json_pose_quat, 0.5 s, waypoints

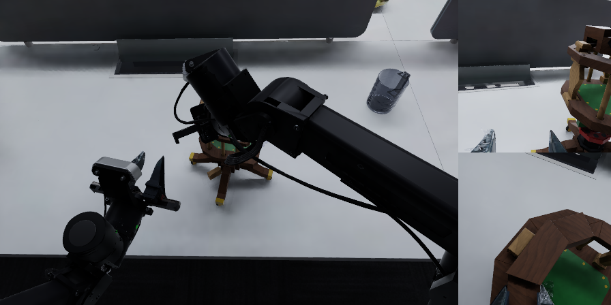R 376 40 252, 63 29 -72, 42 -91 1, 21. L 323 162 191, 96 -28 1, -28 -96 7, 36. Camera 4 4 707, 54 2 -84, -1 -100 -3
{"right": {"position": [0.376, 0.040, 0.252], "rotation": [0.077, -0.905, -0.200, -0.367], "gripper": 0.021}, "left": {"position": [0.323, 0.162, 0.191], "rotation": [0.126, 0.699, -0.077, 0.700], "gripper": 0.036}}

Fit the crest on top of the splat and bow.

{"right": {"position": [0.381, 0.040, 0.250], "rotation": [0.072, -0.907, -0.194, -0.367], "gripper": 0.000}, "left": {"position": [0.323, 0.162, 0.190], "rotation": [0.127, 0.699, -0.077, 0.700], "gripper": 0.037}}
